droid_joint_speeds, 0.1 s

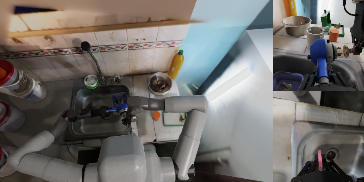R joints 106 27 -107 -109 10 -22 60, 275 19 270, -15 24 -96, -16 95 26, 7. L joints -93 73 125 -101 -77 -17 -47, 380 128 280, 16 -95 -25, -98 -20 11, 24. Camera 42 -45 1238, 45 -2 -89, -8 -100 -2

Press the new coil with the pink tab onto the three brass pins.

[0.00, -0.03, 0.00, 0.07, 0.01, -0.04, 0.01, 1.00, 0.00, 0.00, 0.00, 0.00, 0.00, 0.00, 0.00, 1.00]
